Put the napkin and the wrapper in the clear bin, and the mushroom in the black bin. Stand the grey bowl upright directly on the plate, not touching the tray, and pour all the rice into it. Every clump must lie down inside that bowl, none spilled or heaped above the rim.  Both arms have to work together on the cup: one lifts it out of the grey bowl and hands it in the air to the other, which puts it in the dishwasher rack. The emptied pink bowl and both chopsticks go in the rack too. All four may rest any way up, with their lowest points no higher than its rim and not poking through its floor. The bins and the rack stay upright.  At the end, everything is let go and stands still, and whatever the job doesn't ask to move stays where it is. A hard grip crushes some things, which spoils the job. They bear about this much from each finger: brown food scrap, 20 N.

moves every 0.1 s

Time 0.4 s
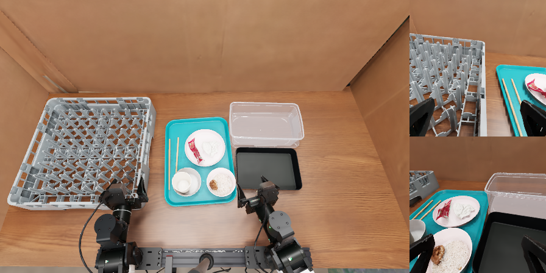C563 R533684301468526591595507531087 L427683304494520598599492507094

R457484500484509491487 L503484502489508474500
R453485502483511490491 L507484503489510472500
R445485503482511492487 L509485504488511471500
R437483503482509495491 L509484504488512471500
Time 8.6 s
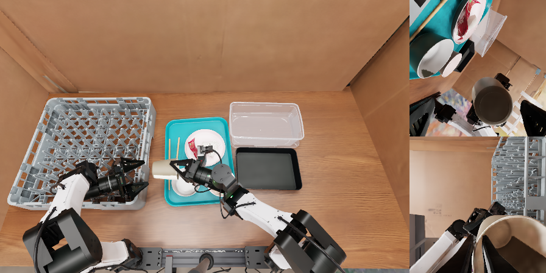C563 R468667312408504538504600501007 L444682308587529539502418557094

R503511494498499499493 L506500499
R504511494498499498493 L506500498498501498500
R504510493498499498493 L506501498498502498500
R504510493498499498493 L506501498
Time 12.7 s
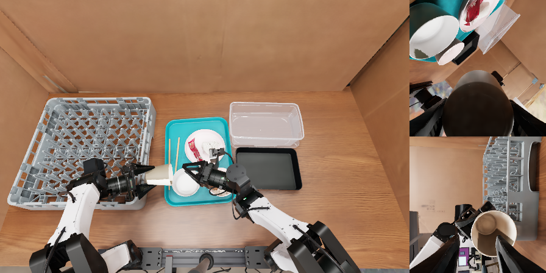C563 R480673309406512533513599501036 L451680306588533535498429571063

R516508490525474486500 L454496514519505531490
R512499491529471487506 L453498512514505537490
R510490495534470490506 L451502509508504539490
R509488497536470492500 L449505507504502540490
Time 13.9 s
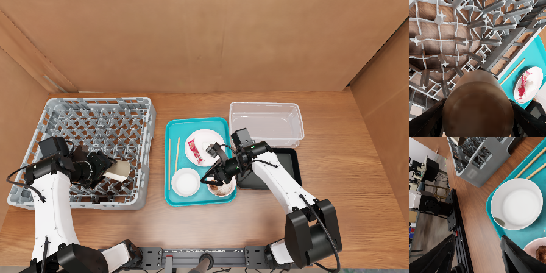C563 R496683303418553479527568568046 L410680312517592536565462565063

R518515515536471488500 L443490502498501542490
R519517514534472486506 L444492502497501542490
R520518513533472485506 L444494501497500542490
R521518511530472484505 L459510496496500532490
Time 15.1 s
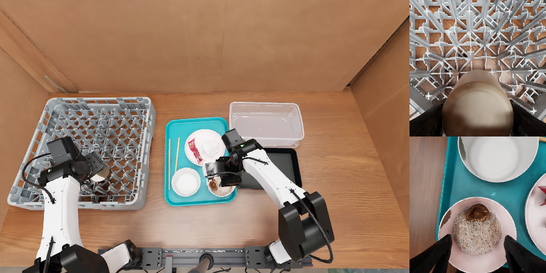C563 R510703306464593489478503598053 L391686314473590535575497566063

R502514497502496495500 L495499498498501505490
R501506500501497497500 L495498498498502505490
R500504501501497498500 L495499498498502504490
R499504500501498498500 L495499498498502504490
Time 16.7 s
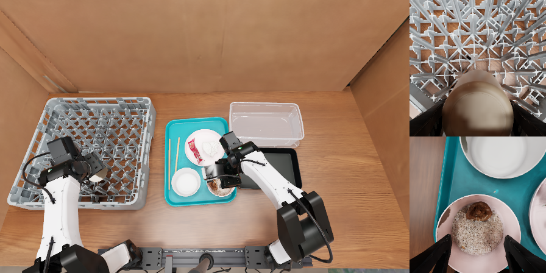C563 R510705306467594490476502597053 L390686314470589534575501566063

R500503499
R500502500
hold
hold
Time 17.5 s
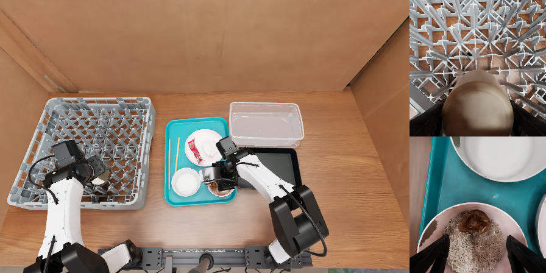C563 R507714306466594492476499597057 L390691313469589533576502565064

R495530494497505499500 L501534497
R495526496497504499500 L501537496
R498516496497503499500 L501538496
R500508497498503499500 L501539496497500498500
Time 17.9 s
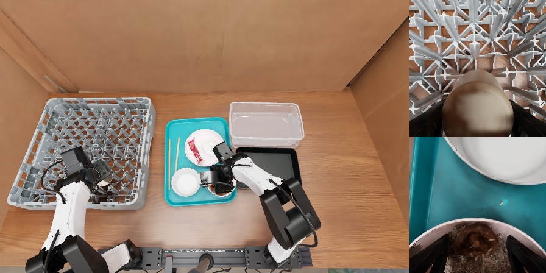C563 R505721306466594492478501597057 L390701313468588535576501566064

R500503498498503499495 L502529495496500498500
R500504498498502499495 L502518495496500498500
R501504498499502499495 L500509498498500499517
R501504498499502499495 L500507499498500499517
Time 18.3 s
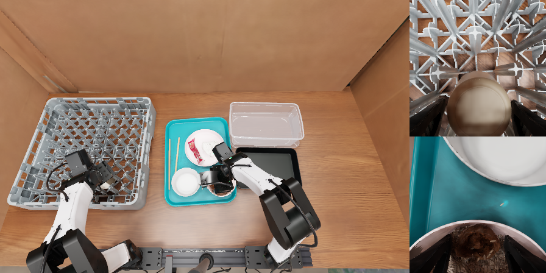C563 R505721305466594492478501598051 L390705312469589534576501565075

R501504498499502499495 L500492498498500499509
R501504499499502499495 L501477497
R501504499499502499495 L503449503499501499500
R502504500499502499495 L505427509
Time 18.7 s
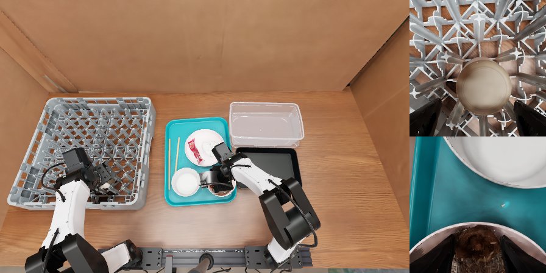C563 R505721305466594491478501598045 L393699309473592527577504564080

R502505500499502499495 L527435521505507502500
R502505500499502499495 L551456525504511501500
R502505499499502499495 L570484522499512498500
R502505499499502499508 L572495521498510498500
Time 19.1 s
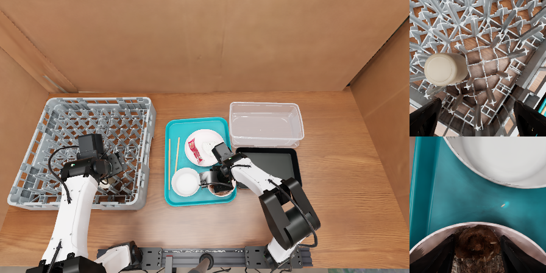C563 R505721305466594491478501598044 L412686315477592532587505548080

R504492500 L571499522498509498500
R506479500 L571502521497508497500
R511457504 L572505521496508497500
R513435512503504501500 L573506522496509497500
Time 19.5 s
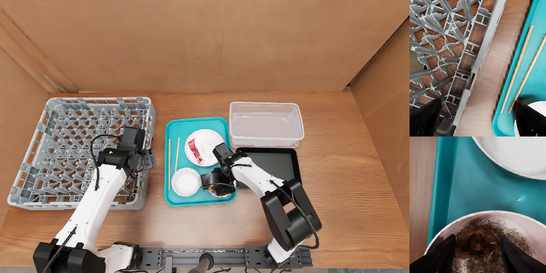C563 R508717301471594484479510597044 L439688320485594531595505530080

R523433529508512503500 L567520524495510497495
R537443539509520502500 L560533525494512497495
R551465538506527499500 L541553525493513496495
R556478536504530497500 L528565523493514495495
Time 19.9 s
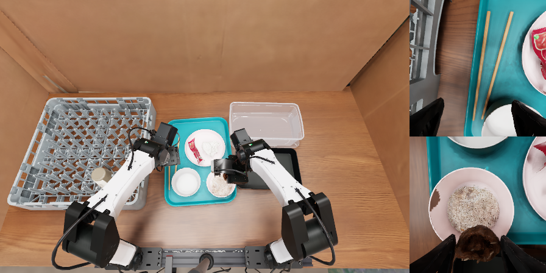C563 R521704310469595494499505600044 L457700329491595529599504515073

R558484535504532496500 L515563515492513496495
R559485535504533496500 L506562503490513498495
R552498532504529496500 L502541497491509498495
R545512528503525496500 L500523495493505498495
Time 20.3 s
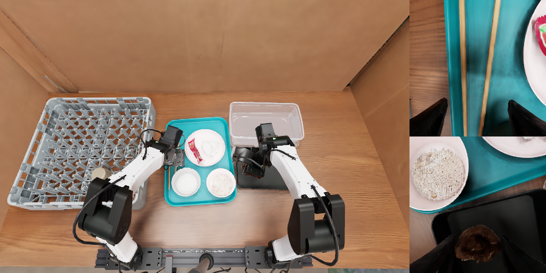C563 R539704320473596506529503596044 L461715332496597526600504503066

R530527518502517498500 L498511497496502498495
R521540505498511499500 L497509498496500498495
R514543496496507499500 L497510497496499498495
R511539496497505499500 L497510497496499498495
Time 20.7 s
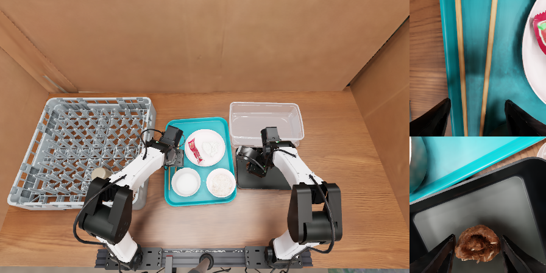C563 R544717323475596510538500593044 L461715332496597526600504501059

R508524497498504500500 L497510497496499498495
R507511497498504500500 L497510497496498498500
R506502500499503500525 L496510497496498498500
R505501501500503500525 L496510497496498498500
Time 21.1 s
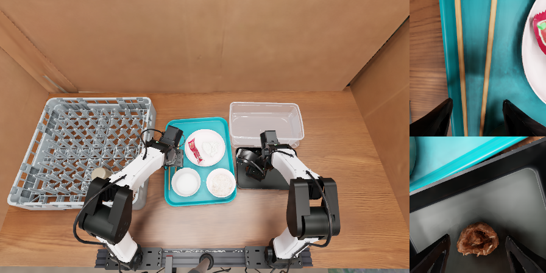C563 R545721322476597508538502592062 L461715332496597526600504500056

R503488501500503500513 L496510497496498498500
R501476501500503500500 L496510497496498498500
R493454504 L496510497496498498500
R486433513505501500500 L497509497497499499500
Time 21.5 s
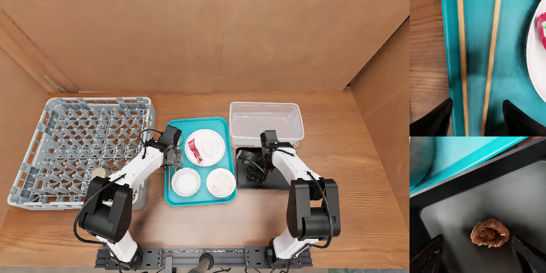C563 R544717319476597501539508592069 L460716332497597524600503502056

R467431524509496501500 L499507497
R451441527509492501500 L501503499
R439462525505488501500
R436478525502486500500
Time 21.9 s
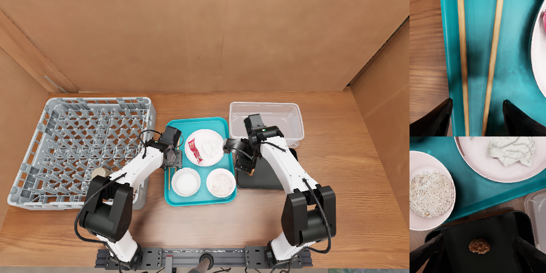C563 R527700326475597505525501597069 L460717332497597523600503502056

R443490534500485499512
R450493543500484499512
R465496553502485500518
R475501556504485500513
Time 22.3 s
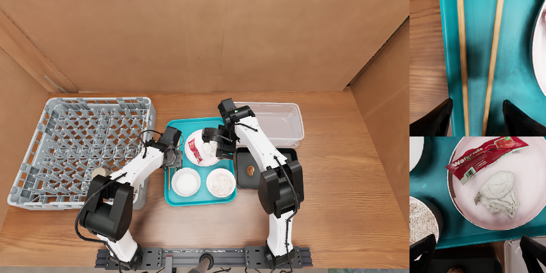C563 R511700340476597498508504600089 L460718331497597522600503502056

R484513539503489500508
R488522522503493501500
R494514508502496500500
R496504504502497501500
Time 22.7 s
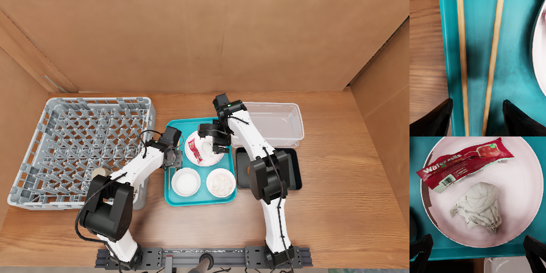C563 R508706347476597498500503600093 L460718331497597522600503502056

hold
hold
hold
hold
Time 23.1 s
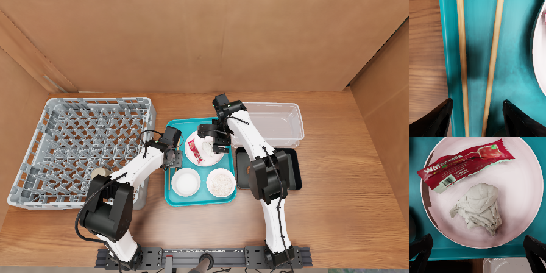C563 R507706347476597498499502600093 L460718331497597522600503502056

L500491499
L499482497
L498475497500501500500
L500466502503502499500
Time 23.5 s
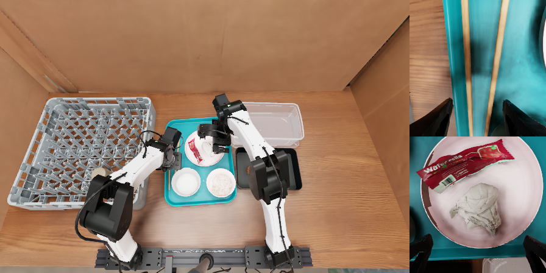C563 R507706347476597498499502600093 L459717328495598517600505501056

L502475510506502498500
L503488514507502498500
L501494511505502498500
L500495506503501499500
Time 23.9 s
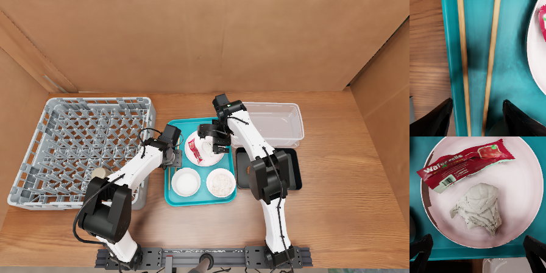C563 R507706347476597498499502600093 L460715331497598521600503500056

L499495502
L499495502
L499495502
L499495502
L499495502
L499495502
L499495502
L499495502
L499496502
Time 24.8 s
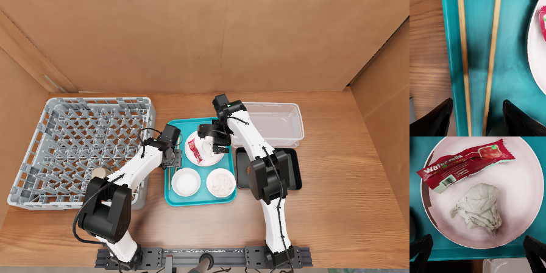C563 R507706347476597498499502600093 L460715331497598521600503500056

L499496501
L500496501
L500496501
L500496501
L500496501
L500496501
L501496501
L501496501
L501496501
L501496501
L501496501
L500496501
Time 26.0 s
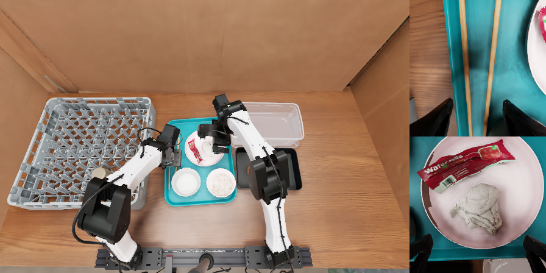C563 R507706347476597498499502600093 L460714331497598522600503499056

L500497501
L500499500
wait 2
L500503501
L500506502
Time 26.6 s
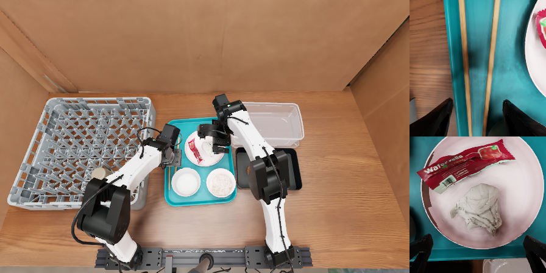C563 R507706347476597498499502600093 L460714332498597523600502499056

L500507501
L499510499
L498514498
L498515497
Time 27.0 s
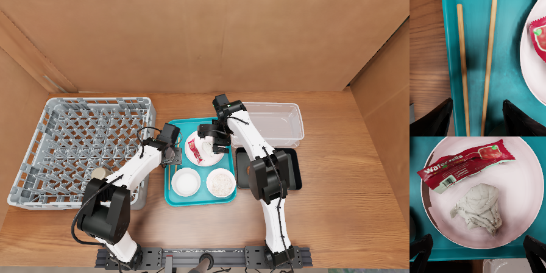C563 R507706347476597498499502600093 L461713334499597526600501500056

L497518495496500501500
L497522494495501501500
L497523493494501502500
L496527491493501502500
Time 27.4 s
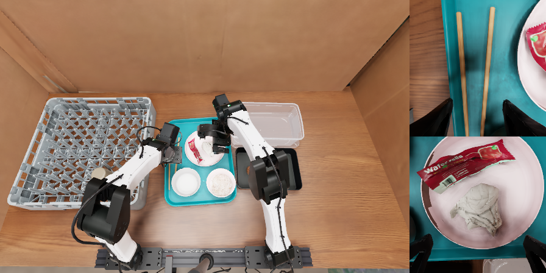C563 R507706347476597498499502600093 L461713335500596528600500499056

L496529491493500502500
L496528490493500502500
L496528489493500502500
L496529490493500502500
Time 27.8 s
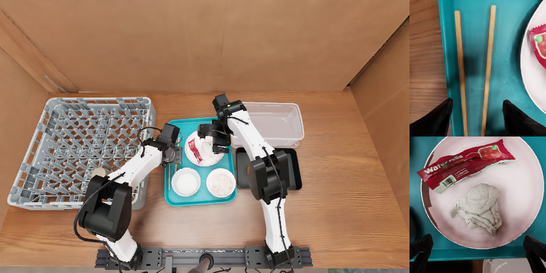C563 R507706347476597498499502600093 L461716336500596528600500499056

L496528490493500502500
L496529490493500502500
L496529490493500502500
L496528489493500502500
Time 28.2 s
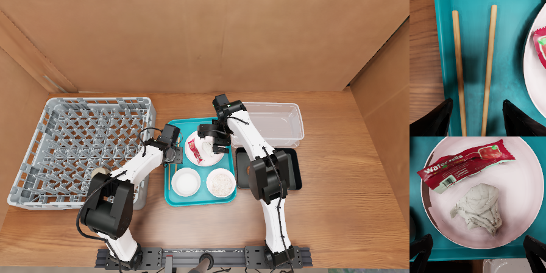C563 R507706347476597498499502600093 L461718337500596528600500499056

L496529489493500502500
L496529489493500502500
L496529489493500502500
L495529488493500503500
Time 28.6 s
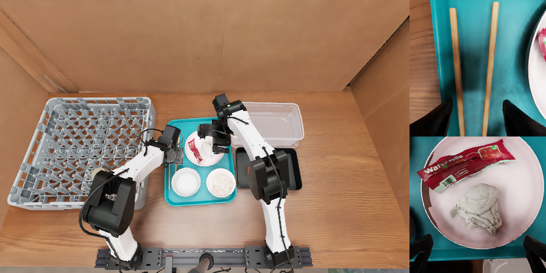C563 R507706347476597498499502600093 L461720337500596528600500499056

L495530489493500503500
L495528489493500502500
L495529489493500502500
L495529489493500502500
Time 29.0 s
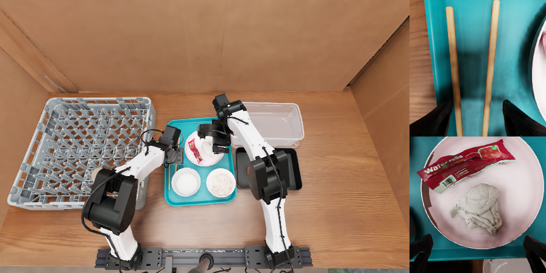C563 R507706347476597498499502600093 L461722338501596529600499499056

L495529488492500503500
L494528486492500503500
L493526486492500504500
L492525486493500504500
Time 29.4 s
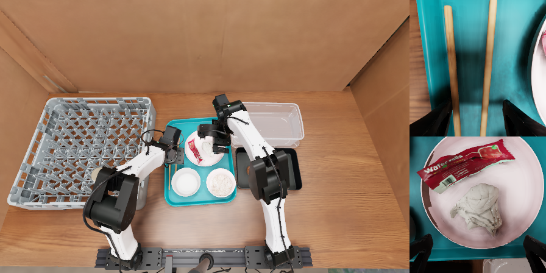C563 R507706347476597498499502600093 L462723338502596528600498499055

L492525486493500504500
L492525486492500504500
L492525486492500504500
L492524486492500504500
L492524486492499504500
L492524486492499504500
L492524486492499504500
L492524486492499504500
L492524486492499504500
L500500500500500500500
hold
L500500499
L500499499
hold
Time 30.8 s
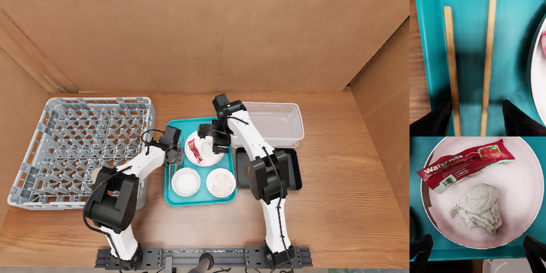C563 R507706347476597498499502600093 L462723338502596529600498498055

R495508497500504500500 L500500499500500500484
R491516495500508500500 L500501499500500500484
R489522492499509499500 L500502499499500500475
R487520492500508499500 L500503499500500500482
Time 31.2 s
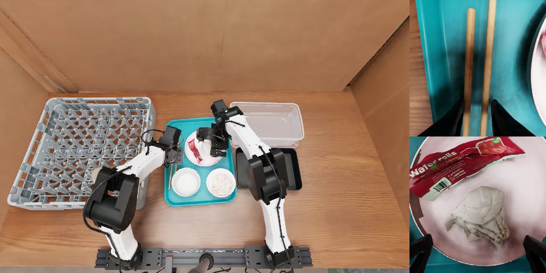C563 R505714346475597498504503600093 L462723338502596529600498498027

R488518496501505499500 L500503499500500500470
R492518498500503499500 L500504499499500500478
R494519500 L500504498499500500488
R495524499 L500504498499500500488
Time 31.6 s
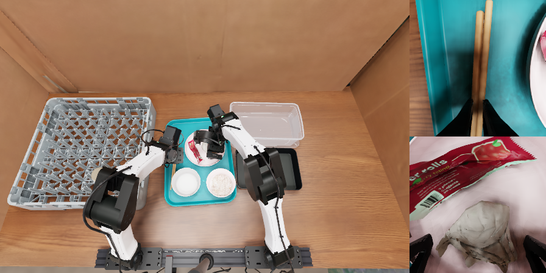C563 R502720346474597500507502600093 L462723339502596529600498498013

R496519496 L499489501503500499488
R497510496 L498474504507500498490
R498505497500501498460 L497447508511500497490
R498505496500501498460 L497425512514500496490
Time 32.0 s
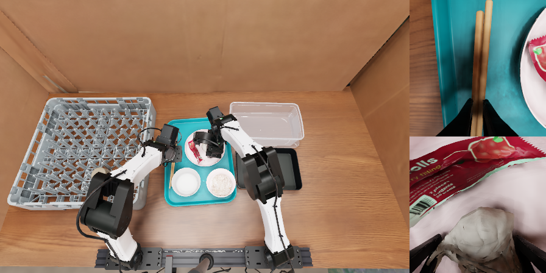C563 R502723347474597501508501600071 L461715339503594534600497499013

R499505495499501497460 L495413511508501498490
R499505495499500497460 L495408514504501499490
R499505495499500497460 L474425515501501500490
R499506495499500497460 L453444513499501500490
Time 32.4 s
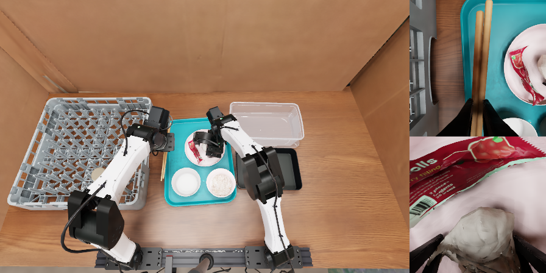C563 R502723347474596501508502600069 L454691341502595532600498500013

R498490498503500499490 L433473509496502501490
R496475501506500500490 L428491509496504502490
R495449506510503503490 L429505506494506502490
R494424512515506505490 L430513505492507502490
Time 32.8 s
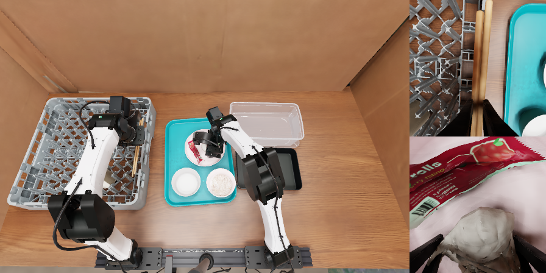C563 R501720347473596503509500600069 L427686342498596526600501505013

R497406518515517505490 L441513505493508501490
R501400519511526504490 L452509506495508501490
R507411523508534504490 L476505506497508500490
R512421524507538504490 L493502507499506500490
